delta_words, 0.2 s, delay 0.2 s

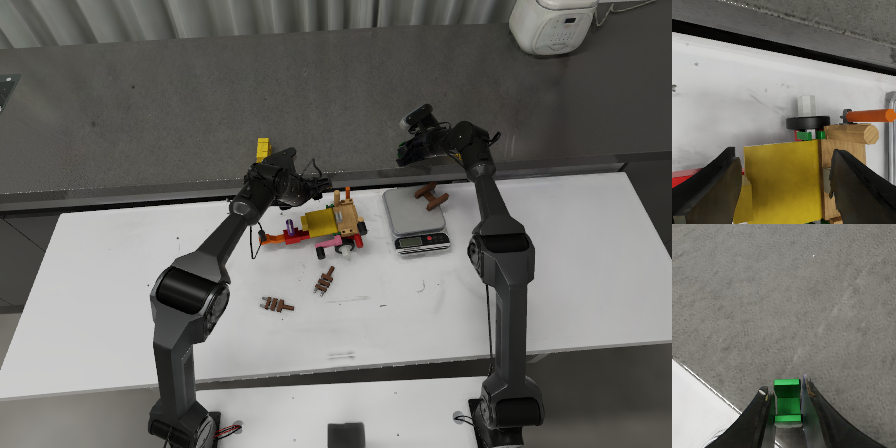R 162 788 719, -47 72 51, 74 0 67, 14. L -82 789 569, 23 87 44, 94 -31 12, 49. Camera 933, -1 85 53, 100 2 0

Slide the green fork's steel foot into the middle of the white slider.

R left 38 up 20 near 28 tipnear 2 ccw 1 tipright 1 close 14 L open 1
